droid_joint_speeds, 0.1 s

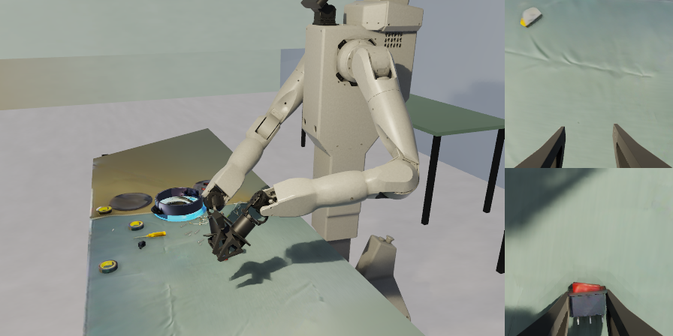R joints -41 6 69 37 13 -16 53, 544 224 15, -9 40 -91, 98 21 -1, 30. L joints -3 42 -10 -92 56 33 -22, 599 459 165, 71 13 -69, 17 -99 -1, 41. Torso joints -100. Base. Camera 795 1673 898, -23 -91 -34, -97 24 0

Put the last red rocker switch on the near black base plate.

[-0.06, 0.00, 0.14, 0.00, -0.21, 0.00, -0.02, 0.83, 0.00, 0.00, 0.00, 0.00, 0.00, 0.00, 0.00, 0.54, 0.000, 0.000, 0.000, 0.00]
